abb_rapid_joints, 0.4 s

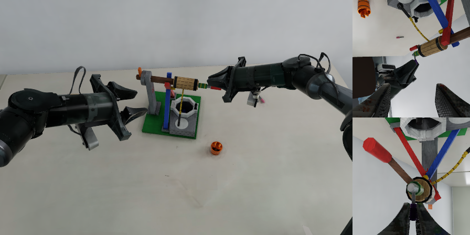R joints 5 115 -82 72 52 77, 469 -106 203, 39 77 -50, -90 44 -1, 8. L joints -3 82 -57 -66 45 -82, 338 103 280, 46 -71 -53, 88 45 16, 48. Camera -2 27 714, 56 -3 -83, -5 -100 0
T_ROB_R: MoveAbsJ [4.5,114.9,-82.1,72.0,51.6,76.6], vmax, fine, tool0;
T_ROB_R: g_MoveTo 8.2;
T_ROB_L: MoveAbsJ [-2.6,82.3,-57.1,-66.1,45.1,-82.3], vmax, fine, tool0;
T_ROB_L: g_MoveTo 47.7;

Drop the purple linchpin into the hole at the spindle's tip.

T_ROB_R: MoveAbsJ [4.6,115.8,-80.9,73.4,50.6,74.4], vmax, fine, tool0;
T_ROB_R: g_MoveTo 0.0;
T_ROB_L: g_MoveTo 48.0;
